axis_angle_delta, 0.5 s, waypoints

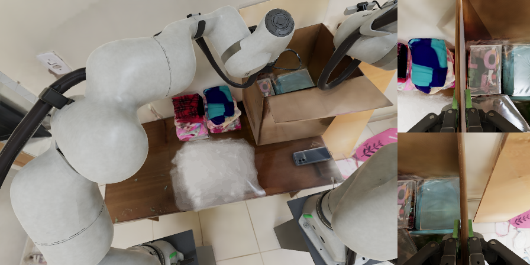R 488 -563 400, 50 -5 -87, -11 -99 -1, 14. L 531 -236 404, 46 -3 -89, -7 -100 0, 12. Camera -8 2 1003, 51 4 -86, -24 -95 -18

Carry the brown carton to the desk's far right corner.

right position: 0.4 0.1 -1.9; rotation: -0.53 0.25 0.81 0.8; gripper: 0.0
left position: -0.4 0.2 -2.0; rotation: -0.48 -0.85 0.22 0.4; gripper: 0.0
